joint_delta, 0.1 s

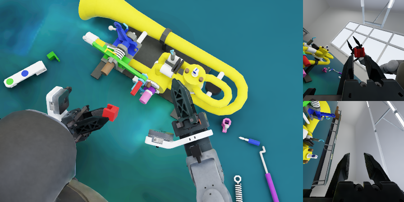R joints -4 -74 10 -36 -40 2 -18, 291 -105 277, 73 65 23, -38 10 92, 33. L joints -12 50 -55 -24 -84 -30 -38, 202 9 213, 42 -75 52, -79 -2 61, 23. Camera 6 -175 949, 33 14 -93, 40 -92 0

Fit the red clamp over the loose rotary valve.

R479479546484366478384499 L500500500500500500500483
